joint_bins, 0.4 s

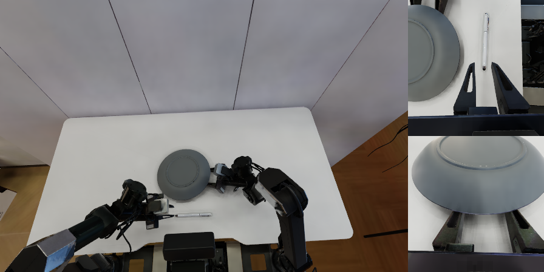R joints 27 123 -32 -59 45 -22, 311 -46 14, 23 89 -39, 97 -26 -2, 55. L joints -40 84 -37 3 -30 37, 166 86 86, 10 -72 -68, -99 -6 -8, 25. Camera 13 -31 888, 49 -1 -87, -4 -100 0

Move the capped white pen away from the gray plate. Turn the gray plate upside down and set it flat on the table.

113 120 139 138 139 114 145 128 143 138 113 120 131 67
